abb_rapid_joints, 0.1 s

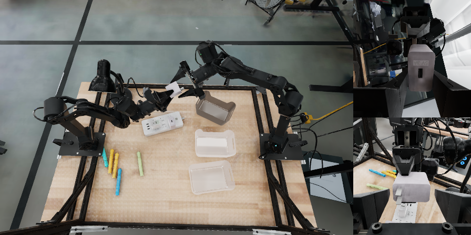R joints -36 109 98 -24 -55 143, 172 28 286, -39 85 -35, 89 45 10, 70. L joints 18 92 33 77 -8 -83, 148 48 285, 41 -86 30, -22 23 95, 28. Camera -262 26 923, 43 0 -90, 2 -100 1
T_ROB_R: MoveAbsJ [-35.5,109.5,97.6,-24.1,-54.8,143.4], vmax, fine, tool0;
T_ROB_R: g_MoveTo 69.6;
T_ROB_L: MoveAbsJ [18.4,91.8,33.2,76.8,-7.6,-82.7], vmax, fine, tool0;
T_ROB_L: g_MoveTo 28.3;

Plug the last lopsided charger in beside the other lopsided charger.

T_ROB_R: MoveAbsJ [-37.1,108.5,97.5,-26.6,-56.1,141.6], vmax, fine, tool0;
T_ROB_R: g_MoveTo 70.2;
T_ROB_L: g_MoveTo 0.0;
